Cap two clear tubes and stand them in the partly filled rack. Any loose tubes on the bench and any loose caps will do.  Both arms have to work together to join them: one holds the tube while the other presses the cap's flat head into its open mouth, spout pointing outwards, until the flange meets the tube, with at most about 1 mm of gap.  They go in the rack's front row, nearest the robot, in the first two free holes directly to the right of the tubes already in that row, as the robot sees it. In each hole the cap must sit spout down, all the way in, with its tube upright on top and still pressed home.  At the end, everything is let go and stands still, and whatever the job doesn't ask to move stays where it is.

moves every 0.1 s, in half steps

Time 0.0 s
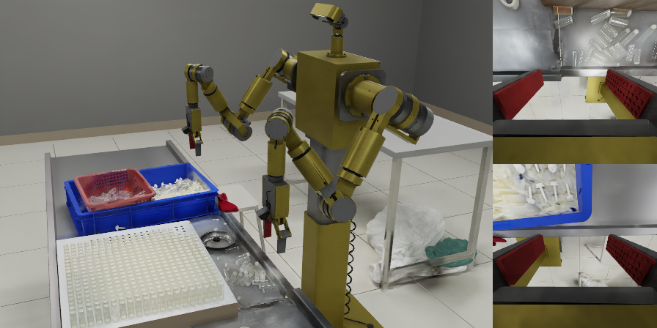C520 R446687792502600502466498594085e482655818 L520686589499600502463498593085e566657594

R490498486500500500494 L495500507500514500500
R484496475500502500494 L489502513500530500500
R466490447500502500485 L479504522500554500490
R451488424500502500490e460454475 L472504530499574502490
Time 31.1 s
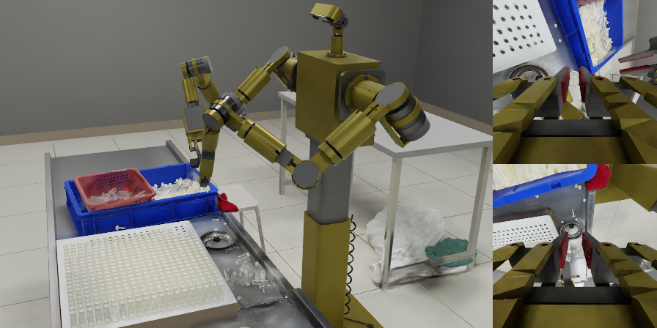C520 R462664707522585452596489524021e471637799 L464669670488579560510441580014e541632603

R481496597 L471514453466566524500
R485498569 L469512452466566524500
R490498545 L468512454466568524500
R496498522 L468512454466566524500
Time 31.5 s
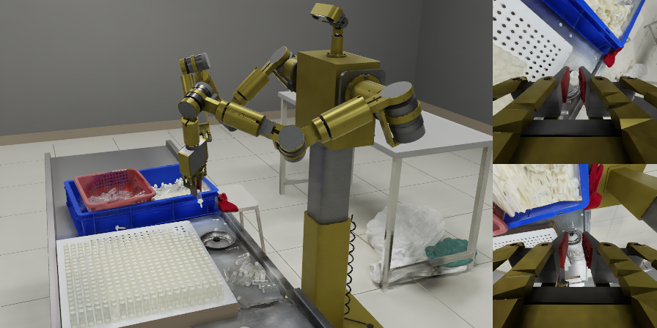C520 R460664720522585452596488524021e471640808 L458674659499591540561468573014e531610611

R500500506 L468512454466566524500
L470516455466566524500
L472518455466564524500
L485536465477542515500
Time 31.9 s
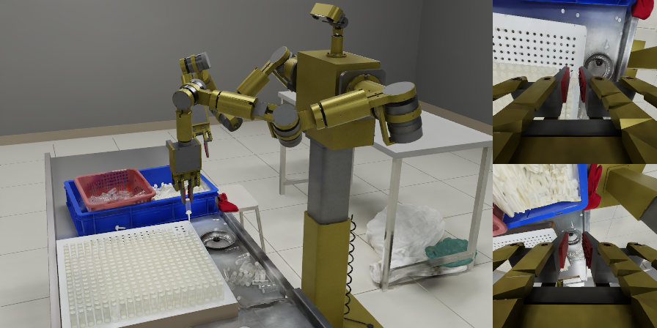C520 R460664720522585452596488524021e471640809 L452678650497598518591496541014e528600619

L496550477488522508500
L501542485495510502500
L505528493
L503518497
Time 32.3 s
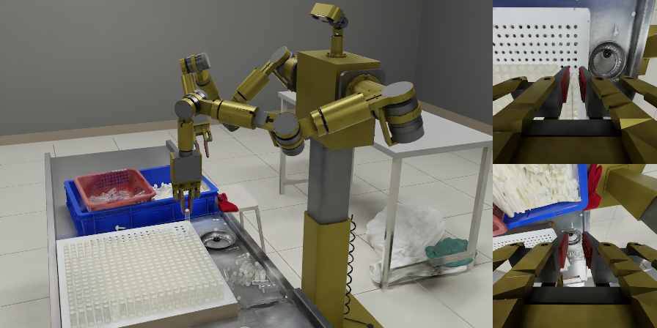C520 R460664720522585452596488524021e471640809 L452685647496599514594499534014e529605618

L503518499
L503510499
hold
hold
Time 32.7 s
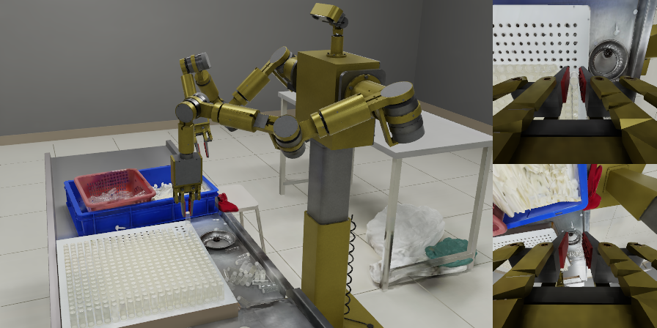C520 R460664720522585452596488524021e471640809 L452687647496599514594499534014e529607617

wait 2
L503512497
L505526493
L507532492
L507532494
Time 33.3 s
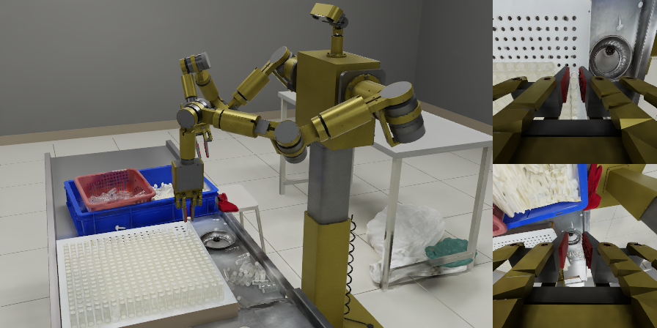C520 R460664720522585452596488524021e471640809 L453692646496599514594499534014e530611615

L503530497
L502528501
L501530503
L500534500
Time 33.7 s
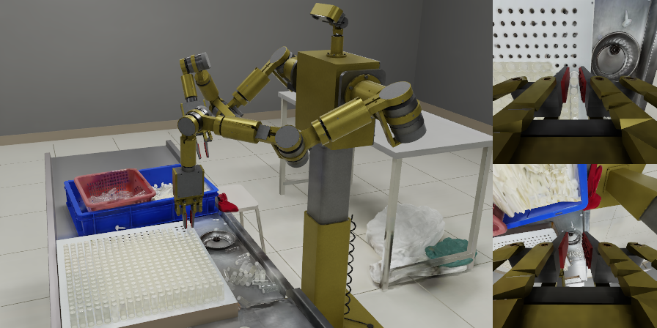C520 R460664720522585452596488524021e471640809 L453698646495599514594499534014e531614615

L501526498
L502518501
L499508502
L500502500
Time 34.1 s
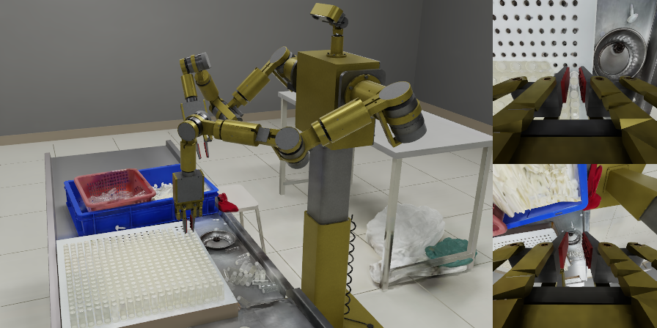C520 R460664720522585452596488524021e471640809 L453701645495599514594499534014e531615616

Le503510499
hold
hold
hold
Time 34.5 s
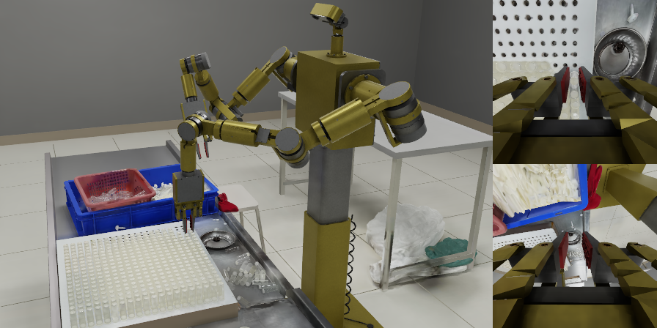C520 R460664720522585452596488524021e471640809 L453701645495599514594500534014e531616616

hold
L500502500500500500514
L502502501500500500514
L502500501500500500511
hold
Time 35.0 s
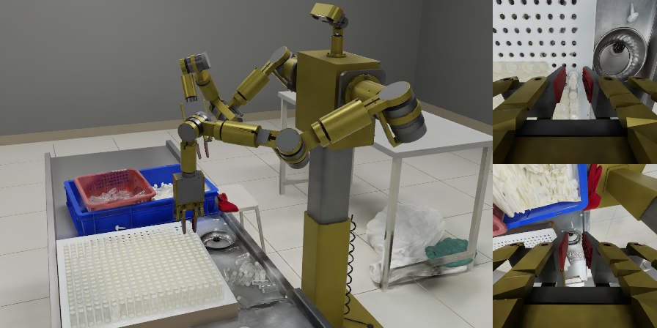C520 R460664720522585452596488524021e471640809 L453701646496599514594499534025e531616616

hold
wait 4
L500482500
L500464500
L507438494
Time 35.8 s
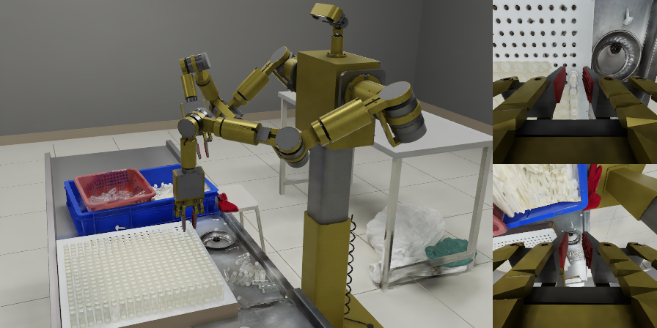C520 R460664720522585452596488524021e471640809 L454696645496599514594499534025e531615614

L517420489
L542426473
L565438458
L555460461
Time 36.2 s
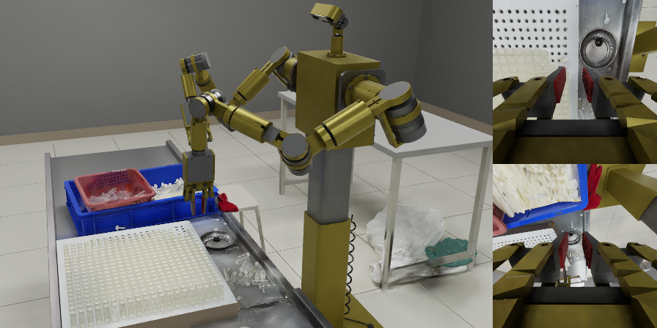C520 R460664720522585452596488524021e471640809 L463681639495599514594499535025e535617603

L535474475
L517488489
L505498498e502510501
Le500510506
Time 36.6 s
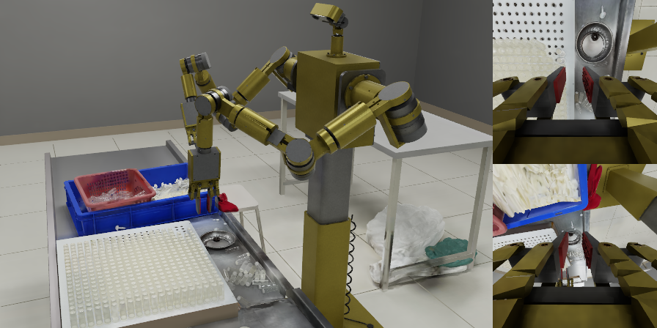C520 R460664720522585452596488524021e471640809 L467679637495599514594500535025e537619599

hold
hold
hold
hold
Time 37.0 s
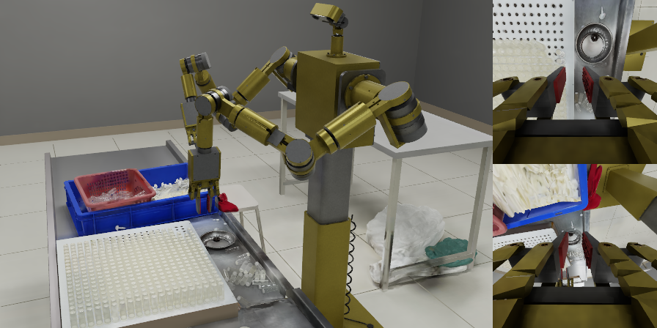C520 R460664720522585452596488524021e471640809 L467679637495599514594500535025e537619600

hold
hold
hold
hold
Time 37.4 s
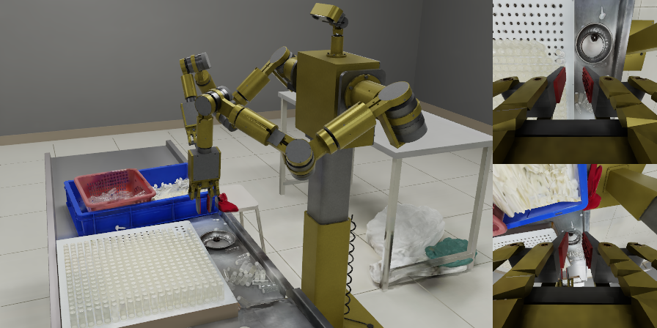C520 R460664720522585452596488524021e471640809 L467679637495599514594500535025e537619600

hold
hold
hold
hold
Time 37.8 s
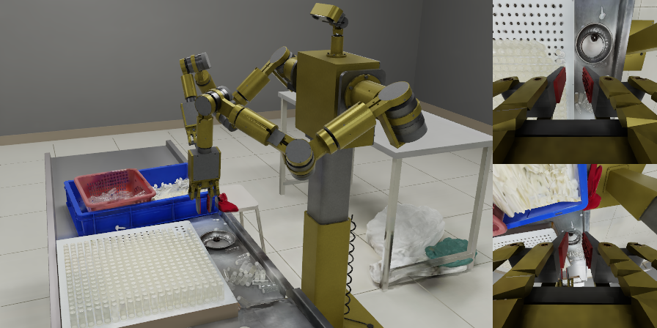C520 R460664720522585452596488524021e471640809 L467679637495599514594500535025e537619600

done
